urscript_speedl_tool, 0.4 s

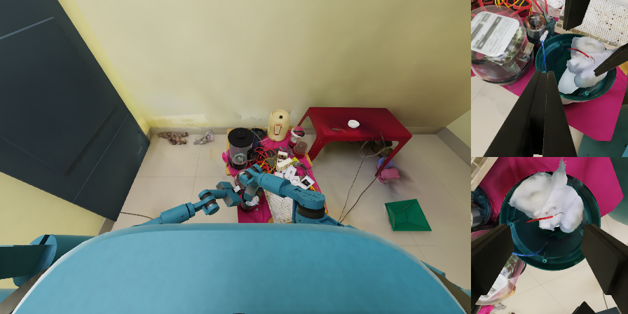R 100 927 395, 0 100 0, -52 0 -85, 57. L 25 909 403, 57 74 36, 52 1 -85, 0. Base. Camera 1095, 0 80 60, 100 0 0

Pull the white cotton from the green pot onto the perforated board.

speedl(in_tool([-0.020, 0.002, -0.003, 0.01, -0.48, -0.01]), a=5) # right
rq_move(56) # right
speedl(in_tool([0.000, 0.000, 0.000, 0.00, 0.00, 0.00]), a=5) # left
rq_move(255) # left
set_base([0.000, 0.001, 0.005])
